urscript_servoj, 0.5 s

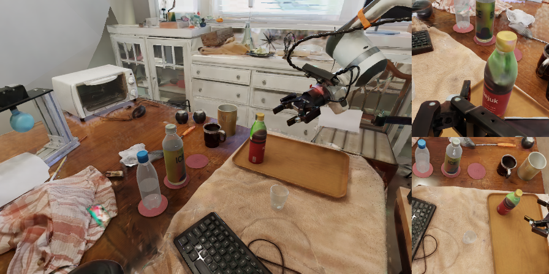R joints -55 13 15 -132 75 116 38, 518 -176 186, 63 65 -43, 72 -70 0, 85. Camera 378 525 532, 45 -72 -53, -85 -52 -2
servoj([-0.9633, 0.2231, 0.2570, -2.3095, 1.3123, 2.0278, 0.6652])
rq_move(0)

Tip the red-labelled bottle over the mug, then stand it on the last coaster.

servoj([-0.9580, 0.2563, 0.2589, -2.2976, 1.3285, 2.0442, 0.6450])
